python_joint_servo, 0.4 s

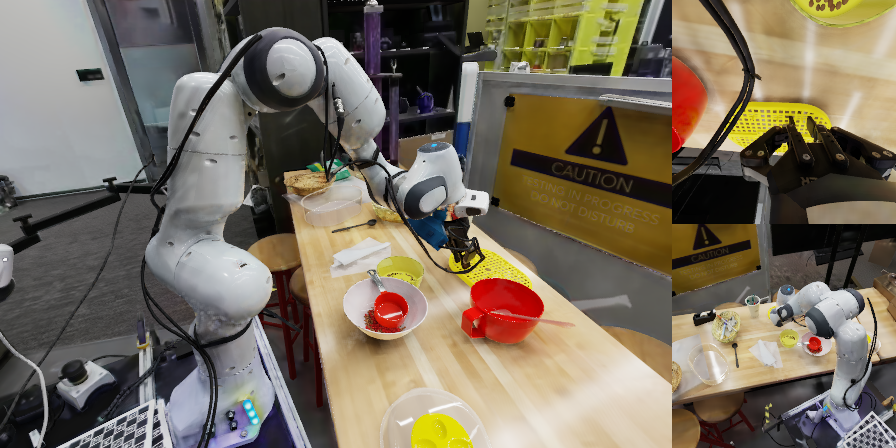R joints 26 15 -24 -130 4 164 9, 616 3 29, 32 -7 -94, 17 99 -2, 28. Camera -4 -505 551, 39 79 -47, 88 -47 -6
arm.servo_j([0.453, 0.264, -0.423, -2.273, 0.064, 2.857, 0.160])
arm.gripper.move(0.028)

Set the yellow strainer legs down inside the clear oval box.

arm.servo_j([0.452, 0.262, -0.418, -2.282, 0.079, 2.874, 0.160])
arm.gripper.move(0.000)
